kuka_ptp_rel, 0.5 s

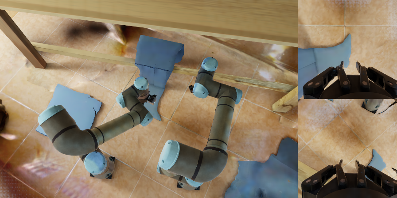R joints 76 -92 103 -102 -91 -39, 487 -266 253, 0 0 -100, -43 90 0, 49. L joints 46 -89 120 -123 -90 -111, 413 64 126, 0 -1 -100, -93 37 -1, 48. Camera -116 -36 1471, 39 5 -92, 12 -99 0

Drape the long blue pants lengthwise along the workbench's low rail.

R: GRIP(48.4)
L: PTP_REL {A1 0.57, A2 8.40, A3 4.99, A4 -12.90, A5 0.10, A6 1.07}
L: GRIP(48.6)
